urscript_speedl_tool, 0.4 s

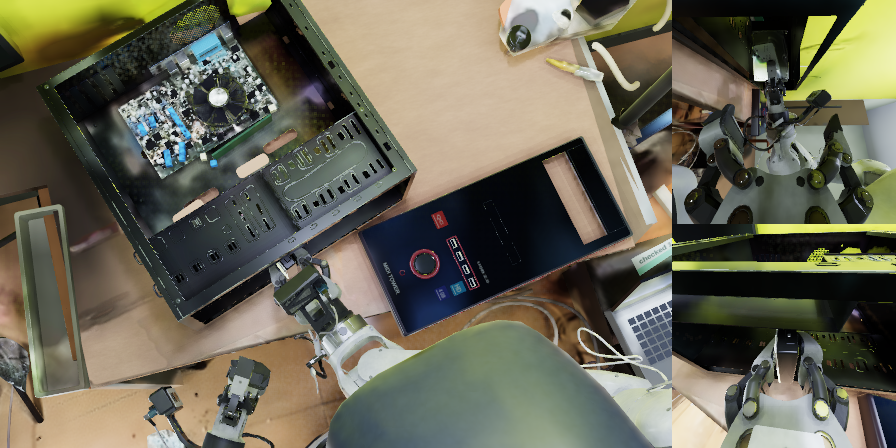R -88 1235 208, -62 10 78, 78 1 62, 21. L -121 1206 50, 29 -1 96, 1 -100 -1, 110. Camera 1330, 0 98 20, 100 0 0

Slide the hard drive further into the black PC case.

speedl(in_tool([0.002, -0.001, 0.033, -0.16, -0.01, 0.02]), a=5) # right
rq_move(255) # right
speedl(in_tool([0.000, 0.000, 0.000, 0.00, 0.00, 0.00]), a=5) # left
rq_move(23) # left
